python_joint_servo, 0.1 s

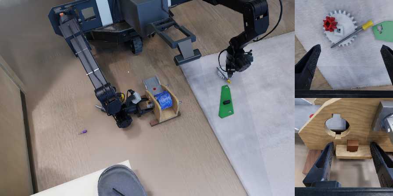R joints 12 123 -67 -51 64 -82, 245 -90 49, 1 97 -26, 100 -1 3, 59. L joints 3 89 -43 -22 16 -57, 253 394 122, -8 32 -95, 82 -51 -24, 92. Camera 806 -337 1129, -47 20 -86, 39 92 0
right.servo_j([0.203, 2.155, -1.164, -0.896, 1.120, -1.429])
right.gripper.move(0.059)
left.servo_j([0.044, 1.546, -0.752, -0.384, 0.275, -0.996])
left.gripper.move(0.092)

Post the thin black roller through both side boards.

right.gripper.move(0.060)
left.gripper.move(0.093)
